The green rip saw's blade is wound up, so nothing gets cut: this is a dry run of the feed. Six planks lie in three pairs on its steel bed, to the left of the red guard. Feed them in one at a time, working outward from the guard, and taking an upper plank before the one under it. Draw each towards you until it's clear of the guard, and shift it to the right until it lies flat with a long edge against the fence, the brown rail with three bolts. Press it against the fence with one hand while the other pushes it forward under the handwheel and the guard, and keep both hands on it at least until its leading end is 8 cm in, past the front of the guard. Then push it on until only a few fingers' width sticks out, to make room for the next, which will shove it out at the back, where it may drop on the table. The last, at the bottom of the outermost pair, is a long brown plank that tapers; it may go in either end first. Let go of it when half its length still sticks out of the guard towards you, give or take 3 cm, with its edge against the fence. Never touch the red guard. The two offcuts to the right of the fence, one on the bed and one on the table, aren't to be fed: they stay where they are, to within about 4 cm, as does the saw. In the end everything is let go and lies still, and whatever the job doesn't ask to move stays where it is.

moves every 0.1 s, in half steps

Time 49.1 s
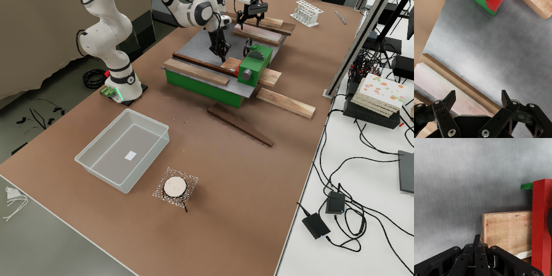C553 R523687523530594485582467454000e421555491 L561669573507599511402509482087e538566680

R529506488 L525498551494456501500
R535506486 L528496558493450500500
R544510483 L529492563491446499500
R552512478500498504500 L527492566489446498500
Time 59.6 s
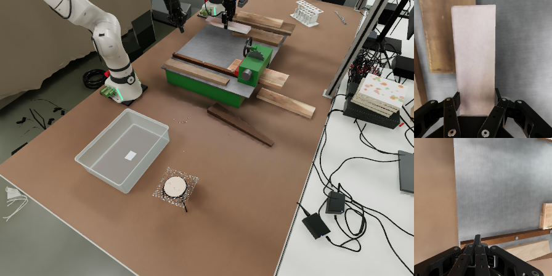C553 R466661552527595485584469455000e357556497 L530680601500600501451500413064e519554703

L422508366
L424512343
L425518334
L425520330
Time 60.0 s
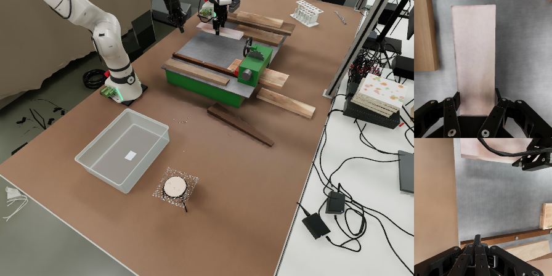C553 R466661552527595485584469455000e357556497 L517679580501600498451499413064e524559688

L423518329
R492508502 L431518339
R483514504 L440518351
R466534509501500498500 L454526374
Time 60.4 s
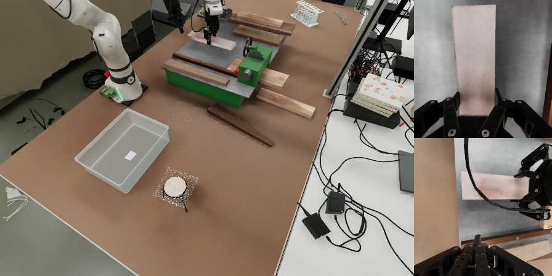C553 R465662553527595484583468455000e357556497 L505681558500600499451499413064e527571670

R448552515 L463532389
R443564516 L473538407
R444568517 L476542419
R458568514 L485536438
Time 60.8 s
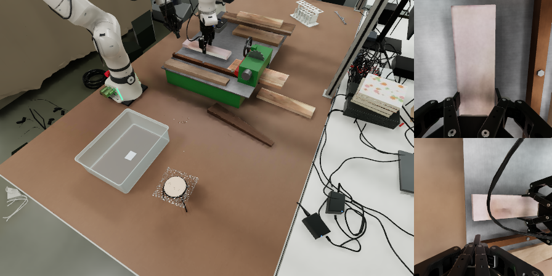C553 R459671554530594483583466456000e356557498 L498687546499600500451500413064e525582658

R468570513 L491530454
R475574513505500503500 L499522468
R483576513504500505500 L504514479
R490572508504502505500 L509508486499500494524
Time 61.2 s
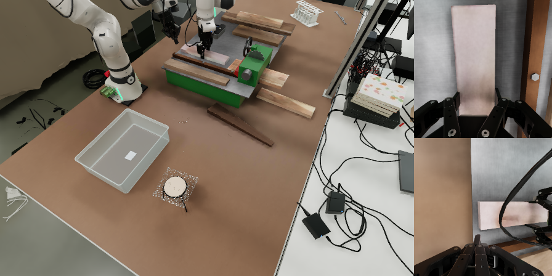C553 R456680554531594484583465456000e358556500 L496692542499600500451500413064e524588654

R497564508503502507500 L511510493499500494524
R499550509503500507500 L508506498490500501524
R498538511503500507500 L504502498482500505517
R495526511 L502494501468500513508
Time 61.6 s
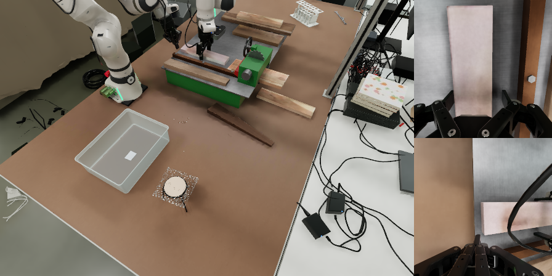C553 R457686554530594485583466455000e364554504 L496693540497600496452495413088e524587655

R495516511 L499484513462500519500
R495512511 L497480519462502519500
R496508510 L494482525465502518500
R496508510 L489486514474504515500
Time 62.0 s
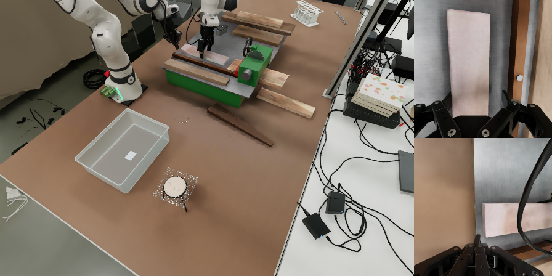C553 R457687554530594485583467455000e365554504 L496690538489597478455475414088e528582659

R496508510 L483490501482506510500
R497506508 L478492486486506508500
R497504508 L474492474487506506500
R498502506 L474492467487506506500
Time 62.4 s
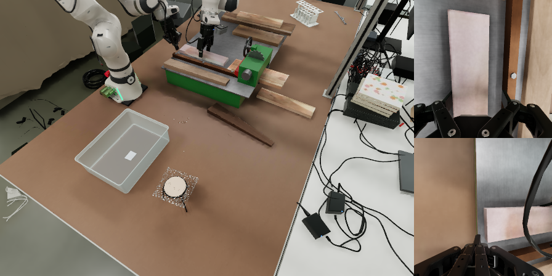C553 R456688554529595485583468455000e366554504 L494689536486595472456469416088e529581660

R501498506 L473492460489506507500
R502498504 L479494463489506507500
L482496465490506505500
L485498474492506505500
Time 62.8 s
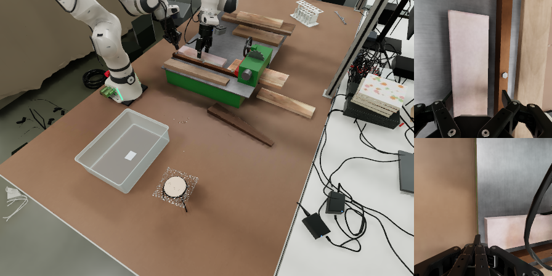C553 R456688555528595486583468455000e367553505 L492689533485594470456466417088e529582659

L488498481492506505500
L491498485493506503500
L491498487493506503500
L490496489493506503500
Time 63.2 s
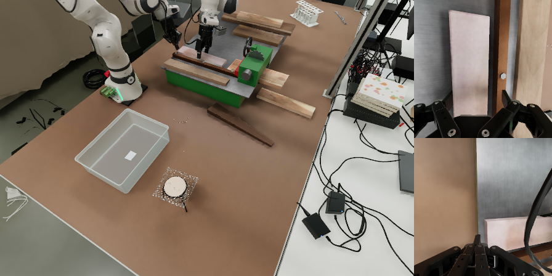C553 R456688555528595486583468455000e367553505 L492689532484594469456465417088e529583658

L490496489493506503500
L491498492496504502500
L493498496
hold
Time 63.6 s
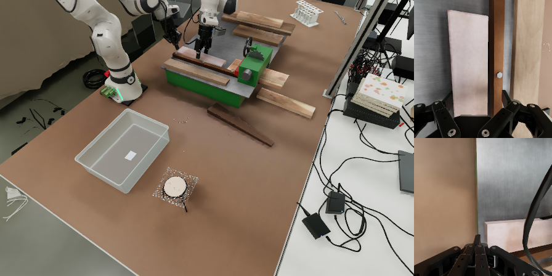C553 R456688555528595486583468455000e367553505 L491688530483593467455463419088e529583658

hold
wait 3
R503500495 L501500498
R511500490 L497500493
R522502483 L495498490
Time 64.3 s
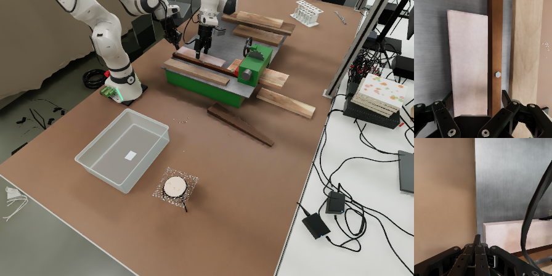C553 R457688555529595485583468455000e368553505 L490688530482593467455463419088e529584658

R531506477 L494498487
R538508474 L498500485
R544510476 L503500481
R547508478 L509502482
